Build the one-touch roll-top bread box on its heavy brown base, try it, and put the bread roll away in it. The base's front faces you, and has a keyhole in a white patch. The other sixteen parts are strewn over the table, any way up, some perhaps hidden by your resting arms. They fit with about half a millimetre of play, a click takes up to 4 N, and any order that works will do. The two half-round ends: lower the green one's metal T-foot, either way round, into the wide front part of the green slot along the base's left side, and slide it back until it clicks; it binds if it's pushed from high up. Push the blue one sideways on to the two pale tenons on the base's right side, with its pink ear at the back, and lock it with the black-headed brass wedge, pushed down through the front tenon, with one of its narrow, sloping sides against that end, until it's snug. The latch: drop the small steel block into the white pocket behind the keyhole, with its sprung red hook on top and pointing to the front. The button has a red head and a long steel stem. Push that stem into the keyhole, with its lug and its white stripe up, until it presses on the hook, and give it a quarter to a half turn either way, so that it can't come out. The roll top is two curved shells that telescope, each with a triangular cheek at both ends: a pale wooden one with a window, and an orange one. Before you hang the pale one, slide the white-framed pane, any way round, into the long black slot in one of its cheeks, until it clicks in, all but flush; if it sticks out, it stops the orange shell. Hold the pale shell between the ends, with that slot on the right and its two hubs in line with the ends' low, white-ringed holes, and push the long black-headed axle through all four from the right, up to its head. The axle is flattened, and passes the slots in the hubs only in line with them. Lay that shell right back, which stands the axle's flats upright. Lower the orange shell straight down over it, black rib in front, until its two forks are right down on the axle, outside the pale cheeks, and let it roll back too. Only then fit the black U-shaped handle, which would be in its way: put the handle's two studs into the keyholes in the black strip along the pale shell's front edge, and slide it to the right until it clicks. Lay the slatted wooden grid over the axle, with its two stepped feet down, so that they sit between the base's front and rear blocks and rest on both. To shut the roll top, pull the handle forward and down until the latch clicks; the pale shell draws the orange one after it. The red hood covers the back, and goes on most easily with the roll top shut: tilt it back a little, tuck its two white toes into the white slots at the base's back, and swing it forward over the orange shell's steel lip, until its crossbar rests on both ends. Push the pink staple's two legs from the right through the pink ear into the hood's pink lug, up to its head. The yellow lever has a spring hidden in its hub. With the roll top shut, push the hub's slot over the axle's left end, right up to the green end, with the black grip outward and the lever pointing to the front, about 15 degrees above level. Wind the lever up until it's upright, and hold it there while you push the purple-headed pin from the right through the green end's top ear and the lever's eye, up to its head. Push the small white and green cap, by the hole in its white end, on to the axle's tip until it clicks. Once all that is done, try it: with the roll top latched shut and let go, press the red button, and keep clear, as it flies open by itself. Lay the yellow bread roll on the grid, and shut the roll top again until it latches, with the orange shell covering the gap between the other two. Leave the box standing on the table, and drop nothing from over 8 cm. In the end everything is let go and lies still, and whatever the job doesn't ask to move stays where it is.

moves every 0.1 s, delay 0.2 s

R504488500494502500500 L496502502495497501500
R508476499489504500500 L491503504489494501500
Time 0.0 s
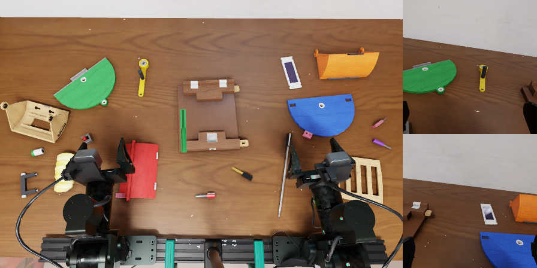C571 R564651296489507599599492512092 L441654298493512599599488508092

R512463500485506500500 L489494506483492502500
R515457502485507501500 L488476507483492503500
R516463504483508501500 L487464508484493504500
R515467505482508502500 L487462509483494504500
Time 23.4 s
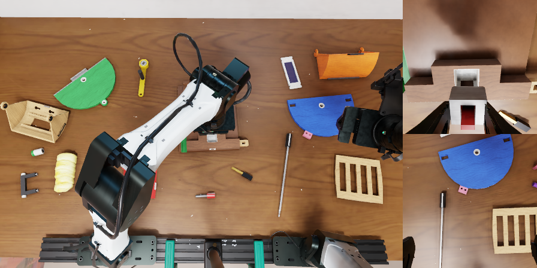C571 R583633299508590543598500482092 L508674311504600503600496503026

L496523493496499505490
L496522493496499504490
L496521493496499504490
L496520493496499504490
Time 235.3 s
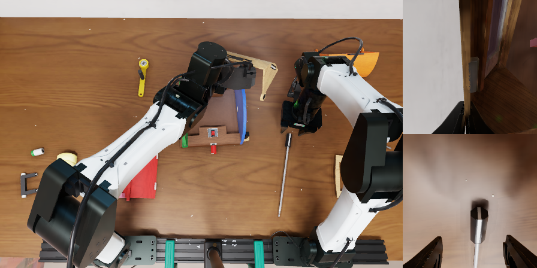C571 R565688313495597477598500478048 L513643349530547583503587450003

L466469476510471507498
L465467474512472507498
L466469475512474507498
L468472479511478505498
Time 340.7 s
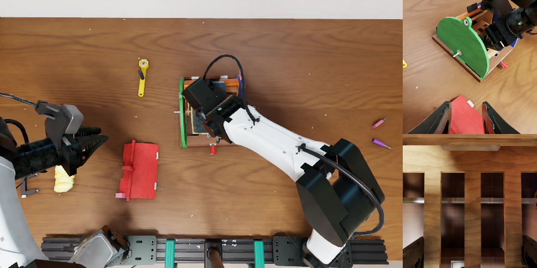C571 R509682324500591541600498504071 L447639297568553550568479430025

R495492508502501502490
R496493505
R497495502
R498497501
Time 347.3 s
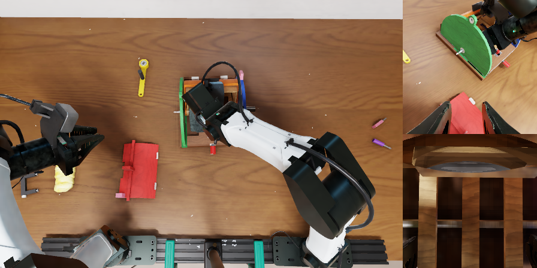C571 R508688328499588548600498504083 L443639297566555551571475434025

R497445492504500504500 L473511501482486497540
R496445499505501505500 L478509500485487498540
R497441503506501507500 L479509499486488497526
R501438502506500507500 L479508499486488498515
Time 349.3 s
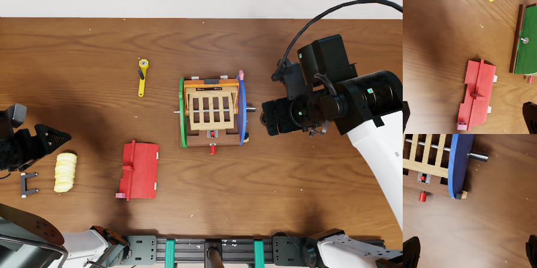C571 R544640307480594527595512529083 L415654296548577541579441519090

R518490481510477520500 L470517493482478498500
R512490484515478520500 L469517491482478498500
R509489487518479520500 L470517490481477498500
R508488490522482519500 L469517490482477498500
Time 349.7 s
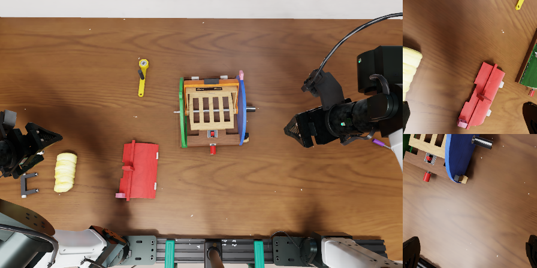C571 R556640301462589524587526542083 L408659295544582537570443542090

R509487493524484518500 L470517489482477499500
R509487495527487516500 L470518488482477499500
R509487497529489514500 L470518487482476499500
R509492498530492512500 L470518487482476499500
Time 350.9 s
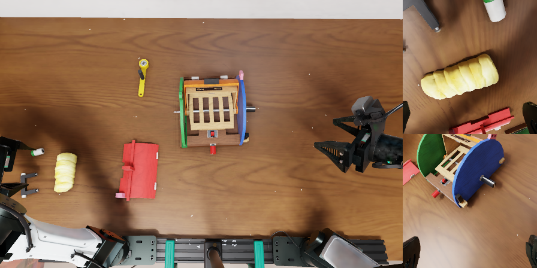C571 R568642298432556548568523569083 L387674286532593520517474595090

R498495500 L474521481483476502500
R500499500 L480515485486482502500
L482514486488484502500
L483513488490486503500
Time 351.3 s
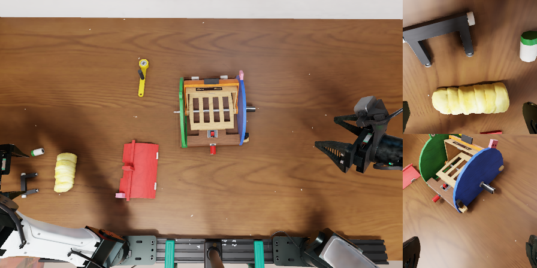C571 R568639298432553550568521571083 L382680283528595514494487599090

L483514488490487503500
L487511489492491502500
L491511491493494502500
L492511493495496502500
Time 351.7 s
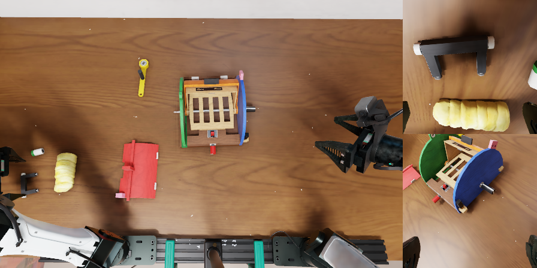C571 R568639298432553550568521570083 L379683281526596510482495598090

L495513493495497501500
L498515493495498500500
L500517492494498500500
L502515491494499499500
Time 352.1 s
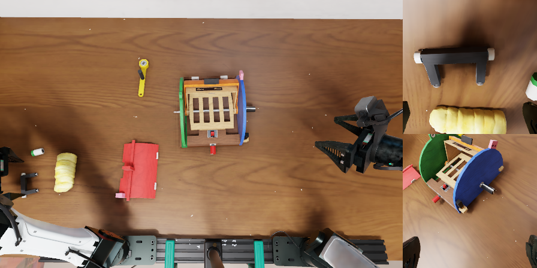C571 R568639298432553550568521570083 L377685281524597510478495598090

L502513491494499499500
L502511492495499499500
L502510492495500499500
L502510492495500499500
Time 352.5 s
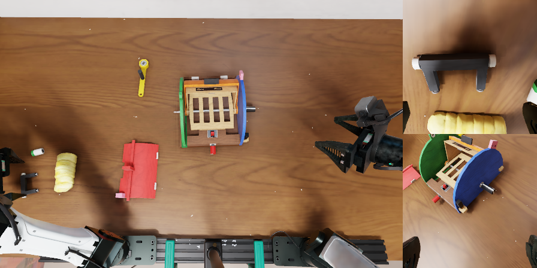C571 R568639298432553550568521570083 L376686281523597510477495597090

L502509492495500499500
L501508493496500499500
L500504496497500500500
L500502497
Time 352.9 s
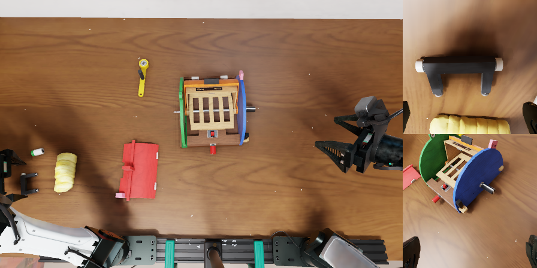C571 R568640298432553550568521570083 L377688280524597508477498597090

hold
hold
hold
hold
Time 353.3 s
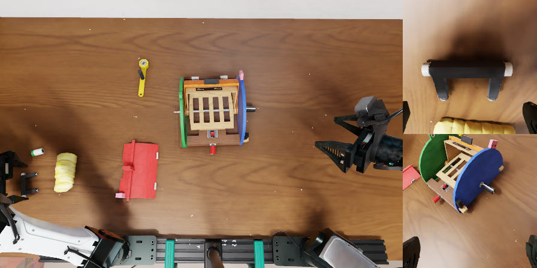C571 R568640298432553550568521570083 L377689279524597505477500597090

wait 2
L499503500501499501500
L498507499501498502500
L501508499
L502507499
L502505501
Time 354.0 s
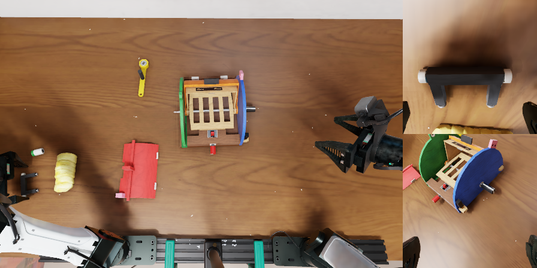C571 R568640298432553550568521570083 L377691279522597506477499597090

L502506501
L503507501
L503508500
L503505500
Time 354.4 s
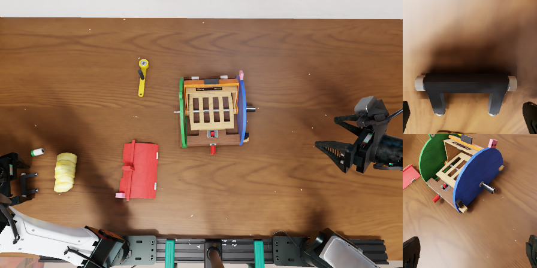C571 R568640298432553550568521570083 L377692279522597507476499597090

L502503500
L502502500
L501502500
L501502500
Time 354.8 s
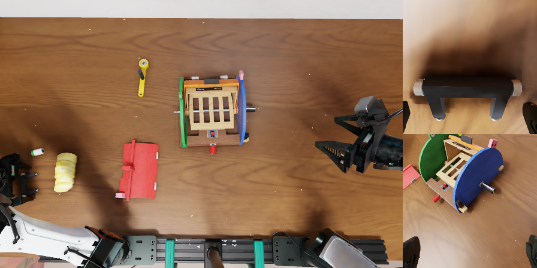C571 R568640298432553550568521570083 L377694279521597507475499597090

L501502501
L501502501
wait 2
L500500501500501499460
L500500501500501499460
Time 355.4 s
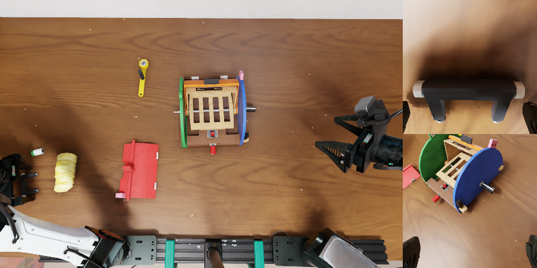C571 R568640298432553550568521570083 L377694278522597506475499597090

L499499501501501500477
L498498502501501501491
L499498501501501501491
L499498501501501500491
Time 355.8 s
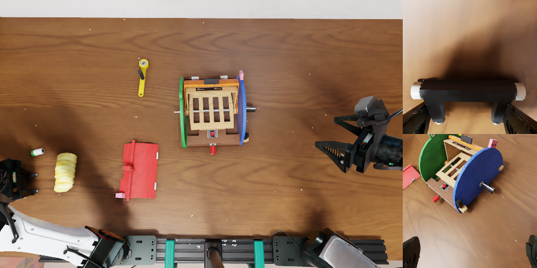C571 R568640298432553550568521570083 L378695278523597506475500597056

L499493501
L498487501
L498473501
L496461502
L494466504502500504490
L491474505503500506490
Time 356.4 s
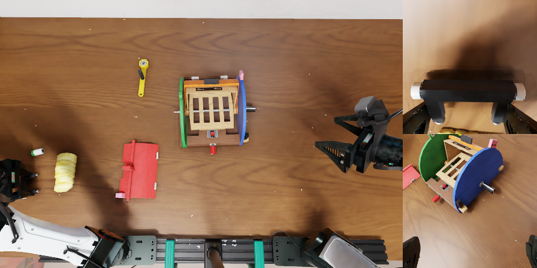C571 R568640298432553550568521570083 L379692278526596504475503597056

L493483503503500505490
L496486502502500504490
L497487502502500504490
L496487502502500504490
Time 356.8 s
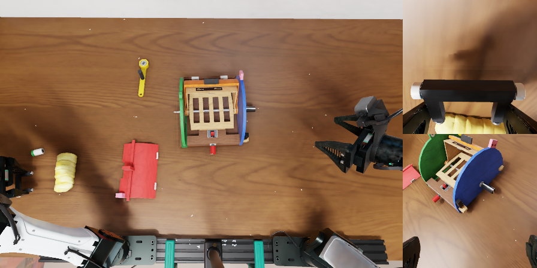C571 R568640298432553550568521570083 L378688278525597505475502597056

L497488501502500503490
L498492501
L498496501
hold
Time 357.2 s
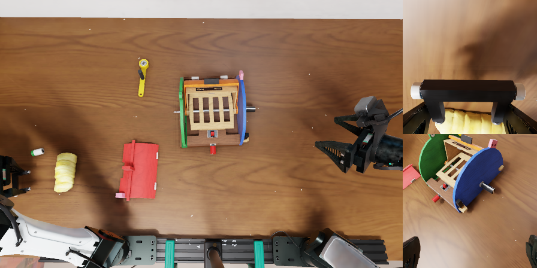C571 R568640298432553550568521570083 L377685278523597506475500597056

hold
hold
L502489509500505503490
L504479518500509506490
L506476531500515510490
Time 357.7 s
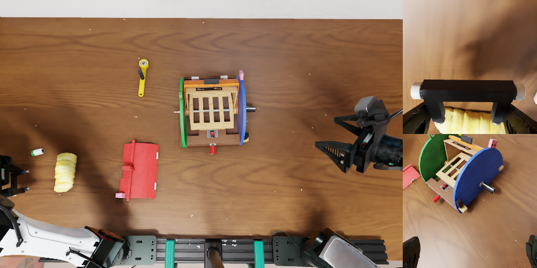C571 R568640298432553550568521570083 L377684279522597506476499597056

L507479537500519512490
L506490524499514509490
L507495523498513509490
L508495526498515510490
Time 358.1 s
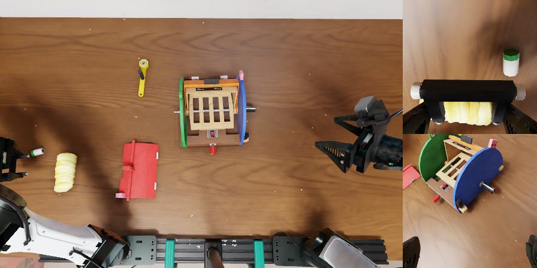C571 R568640298432553550568521570083 L380677289515599506491495599056

L506496523498513509490
L507493527500514510490
L508493529501514512490
L507493525501512511490
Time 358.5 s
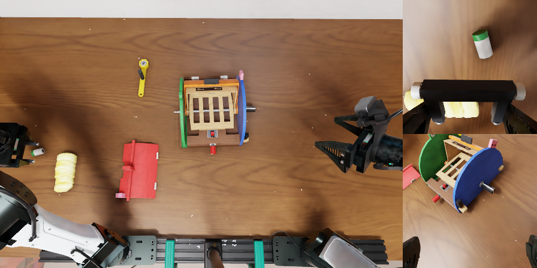C571 R568640298432553550568521570083 L384675297510599503505496600056

L511493527501513511490
L512493529501514512490
L511495526501513511490
L514494527501513511490
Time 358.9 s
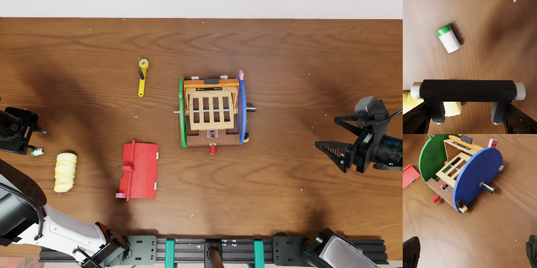C571 R568640298432553550568521570083 L388673305501600505519495598056

L515493528502514511490
L514493527502513511490
L517492528503513511490
L519491529503513512490
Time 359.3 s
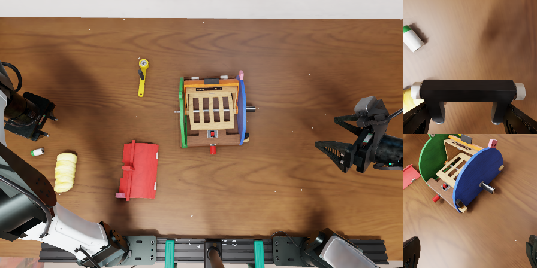C571 R568640298432553550568521570083 L395672316492599509537495593056

L519491527503512511490
L522491527504513511490
L522491527504513511490
L523491526504512511490
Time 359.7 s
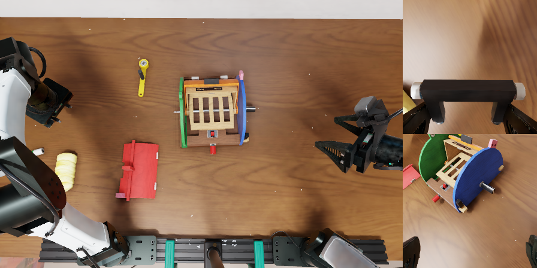C571 R568640298432553550568521570083 L404670325485598515551495586056

L526492525504512510490
L527491525505512510490
L528490525506512510490
L531489524506512510490
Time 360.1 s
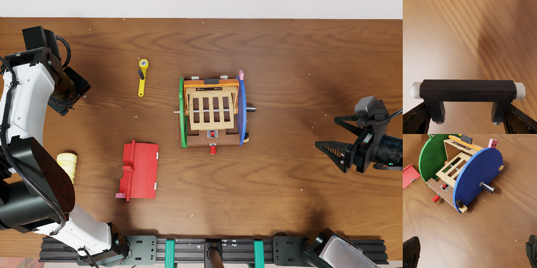C571 R568640298432553550568521570083 L414668334480596522563495577056

L532489522506512510490
L533490521507512510490
L520492514505508508490
L521493511504507508490
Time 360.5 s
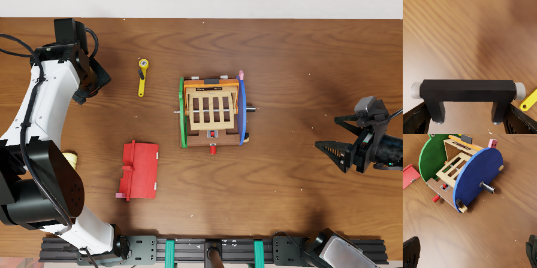C571 R568640298432553550568521570083 L426665342478592532575495566056

L525495511505508508490
L534494515506510509490
L525497508504508507490
L524498505503507507490
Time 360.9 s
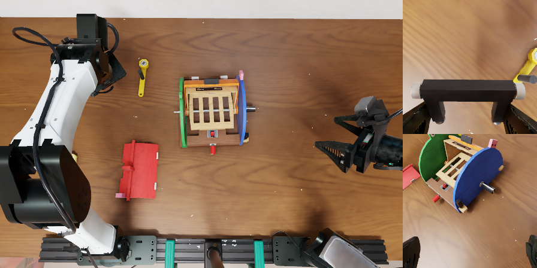C571 R568640298432553550568521570083 L436662347477588541582495558056

L527498506504508507490
L535497507505509508490
L526500503504507506490
L525500501504506506490
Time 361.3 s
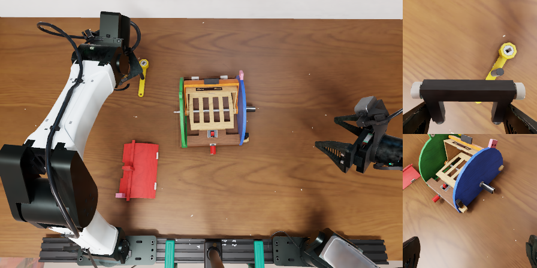C571 R568640298432553550568521570083 L447659350478585548587495548056

L527501500504507507490
L535500501505509507490
L526504499503507506490
L525504497503506506490
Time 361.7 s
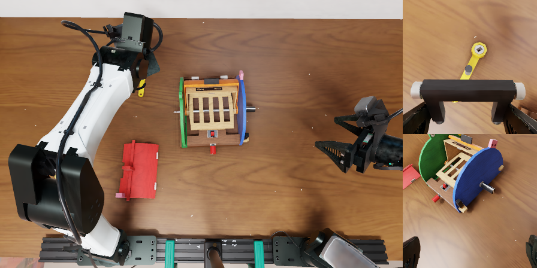C571 R568640298432553550568521570083 L458657353480580556592495539056

L527503496504506506490
L536501495505508506490
L525503495503506506490
L524504494504505506490
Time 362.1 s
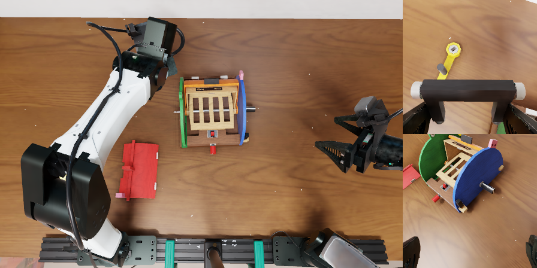C571 R568640298432553550568521570083 L470656353484576563595496530056

L527504493505505505490
L535504491506507505490
L525504492504505505490
L523505490504505505490
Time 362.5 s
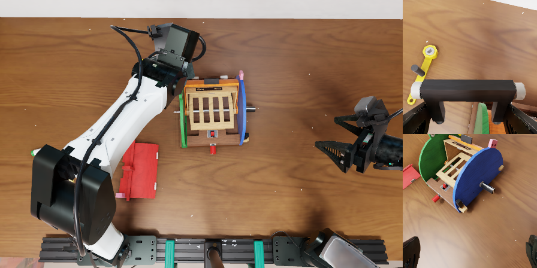C571 R568640298432553550568521570083 L481654353488572569598496521056

L526506489505505505490
L532506487505507505490
L523507489503505505490
L516510490503503504490
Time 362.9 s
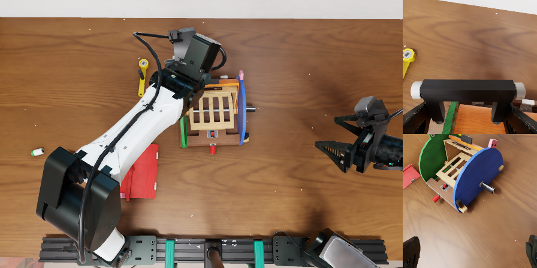C571 R568640298432553550568521570083 L491653351492568573599496514056

L512513490503502504490
L513515488502502504490
L512513489502502504490
L508511492502501504490
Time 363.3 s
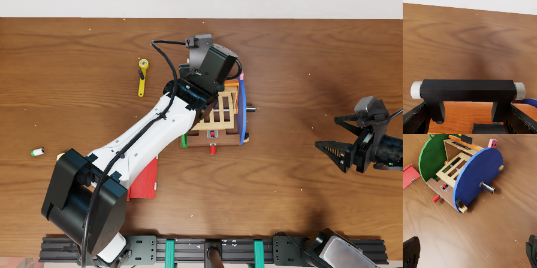C571 R568640298432553550568521570083 L501654348498564577600496506056

L502514493501500504490
L499517493500499504490
L497519493500499504490
L498519493500499504490
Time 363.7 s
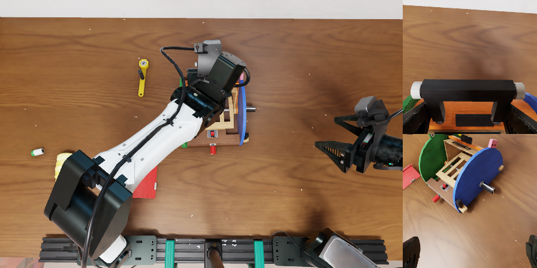C571 R568640298432553550568521570083 L505655346500562578600496503056

L498519493499499504490
L497517494499499503490
L497515495500499503490
L496514495499499503490
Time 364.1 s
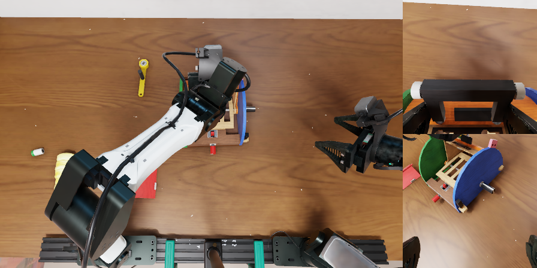C571 R568640298432553550568521570083 L505657345500562578600497503056

L497513495499499503490
L497512496499499503490
L497512496499499503490
L497509497
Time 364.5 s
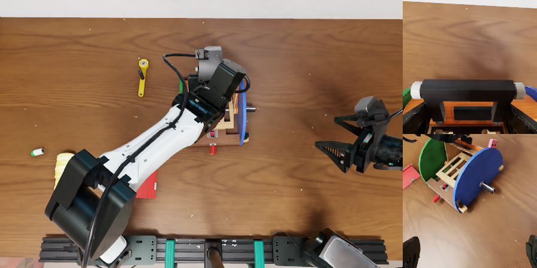C571 R568640298432553550568521570083 L505658345500562578600497503056

L498507499
L499505500
L500504500
L500504500
